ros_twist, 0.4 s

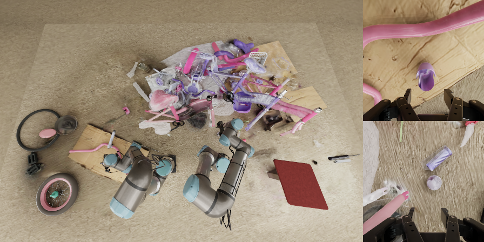R 282 -237 137, 2 13 -99, -99 -14 -4, 54. L 28 742 83, -15 55 -82, -97 -26 0, 65. Camera 94 113 1248, 25 -3 -97, -3 -100 2

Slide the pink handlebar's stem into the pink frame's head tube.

right_twist: {linear: {x: -0.059, y: -0.196, z: -0.102}, angular: {x: 0.14, y: 0.03, z: -1.28}}
right_gripper: {position: 0.054}
left_twist: {linear: {x: 0.000, y: 0.000, z: 0.000}, angular: {x: 0.00, y: 0.00, z: 0.00}}
left_gripper: {position: 0.066}
